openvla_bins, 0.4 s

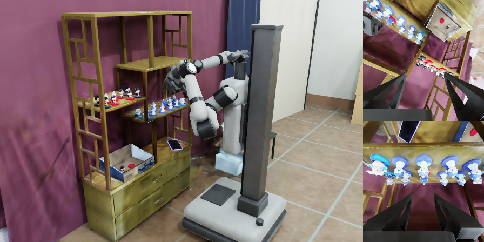R -67 -176 2042, -52 58 62, -59 28 -76, 50. L -83 -196 1669, -62 44 65, -23 70 -68, 88. Camera 1115, 0 -94 -34

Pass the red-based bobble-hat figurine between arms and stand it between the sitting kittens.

122 135 135 126 129 126 141 128 128 128 128 128 128 253
